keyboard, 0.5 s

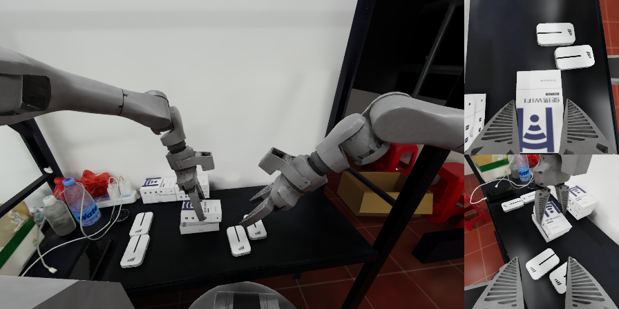R 49 406 414, -57 79 23, 37 0 93, 89. L -114 487 516, 23 97 -5, 11 -8 -99, 93. Base. Camera 557, 0 46 89, 100 1 0

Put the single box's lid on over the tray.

R> z2 L> a3 f2 s8 x4
